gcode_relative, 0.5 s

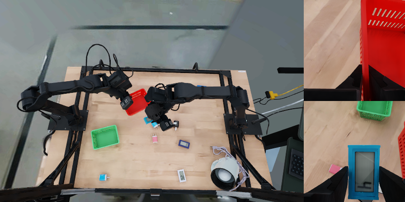R -32 34 213, -23 46 -86, 88 48 2, 32. L 104 152 156, 10 -57 -82, -85 -48 23, 3. Camera -294 53 1046, 39 -2 -92, 2 -100 3

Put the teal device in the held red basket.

T1 G91 G1 X25.2 Y10.7 Z36.6 A2.6 B2.9 C-10.0 S0.0
T2 G91 G1 X0.0 Y0.0 Z0.0 A0.0 B0.0 C0.0 S0.0
